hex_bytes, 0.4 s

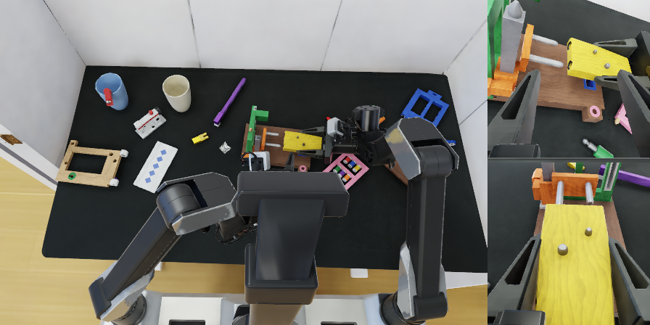R 155 890 437, -97 22 13, 13 -1 99, 56. L 80 841 372, 27 29 92, 91 -39 -14, 69. Camera 968, -1 92 39, 100 1 0

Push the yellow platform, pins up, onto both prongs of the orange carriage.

7E980182E81E7E580BD868058057FA7F88067FC43B
